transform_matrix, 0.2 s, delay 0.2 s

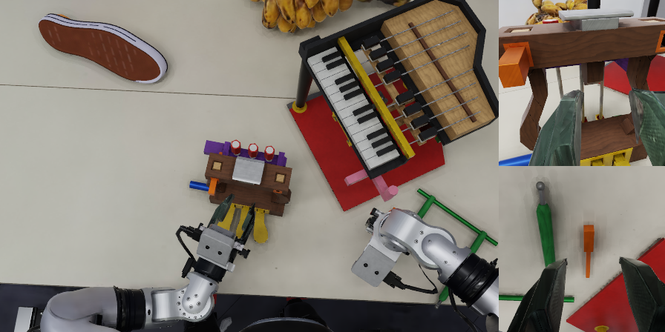R 245 -201 56, 14 -9 -99, 57 82 1, 40. L 285 48 129, 90 -43 -1, -43 -90 -1, 33. Camera 87 38 933, 31 0 -95, -2 -100 0
right matrix: -0.811 0.568 0.141 0.245 0.560 0.823 -0.091 -0.201 -0.167 0.005 -0.986 0.056; gripper: 0.040
left matrix: 0.006 -0.429 0.903 0.285 -0.015 -0.903 -0.429 0.048 1.000 -0.011 -0.012 0.129; gripper: 0.033

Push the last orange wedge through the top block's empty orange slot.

right matrix: -0.809 0.570 0.145 0.247 0.562 0.822 -0.098 -0.203 -0.175 0.002 -0.985 0.032; gripper: 0.041
left matrix: 0.005 -0.430 0.903 0.285 -0.015 -0.903 -0.430 0.048 1.000 -0.011 -0.011 0.129; gripper: 0.034
